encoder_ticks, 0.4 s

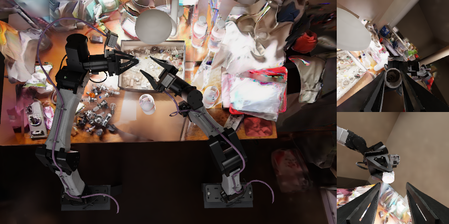R joints 27 117 75 77 -31 -8, 446 9 386, 40 77 49, 68 -61 40, 52. L joints -12 116 123 -34 67 -23, 457 56 404, 15 -97 -19, -63 -24 74, 31. Camera 83 -57 1254, 22 0 -97, -2 -100 0
2350,3379,2898,2927,1700,1955,52,1913,3374,3450,1657,2808,1789,31

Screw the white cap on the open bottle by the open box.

2359,3418,2940,2959,1694,1955,52,1918,3389,3476,1696,2821,1750,0
